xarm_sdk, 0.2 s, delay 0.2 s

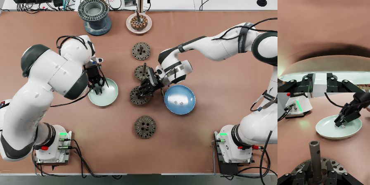R 266 24 54, -27 82 -51, 96 22 -16, 36. L 285 283 19, -75 -21 -62, 28 -96 -1, 25. Camera -93 25 1043, 34 0 -94, 0 -100 0
right.set_servo_cartesian([265.8, 23.8, 54.2, -162.8, -57.9, 87.9])
right.set_gripper_position(340)
left.set_servo_cartesian([284.6, 283.0, 19.5, -179.1, 51.6, 16.8])
left.set_gripper_position(243)

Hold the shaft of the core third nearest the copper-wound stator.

right.set_servo_cartesian([264.8, 19.4, 55.7, -162.9, -57.6, 88.2])
right.set_gripper_position(343)
left.set_servo_cartesian([284.7, 282.8, 19.5, -179.1, 51.6, 16.8])
left.set_gripper_position(241)
